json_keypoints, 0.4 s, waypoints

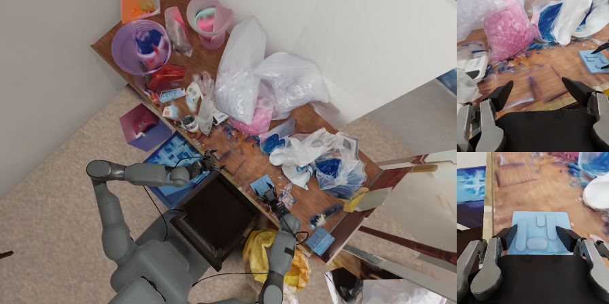R 649 -84 18, 19 69 -69, 97 -26 1, 80. L 596 200 114, 74 -20 -65, -26 -97 0, 93. Camera 504 63 1436, 11 10 -99, 70 -71 1
{"right": {"points": [626.1, -167.3, 101.1, 600.8, -71.1, 17.4, 697.3, -96.9, 18.2]}, "left": {"points": [507.8, 223.5, 191.3, 581.9, 145.2, 114.0, 610.8, 254.6, 113.8]}}

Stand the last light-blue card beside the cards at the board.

{"right": {"points": [625.7, -171.5, 115.9, 620.1, -82.2, 30.7, 676.9, -97.5, 31.2]}, "left": {"points": [507.9, 223.4, 191.5, 581.7, 144.5, 114.1, 611.1, 255.0, 113.8]}}
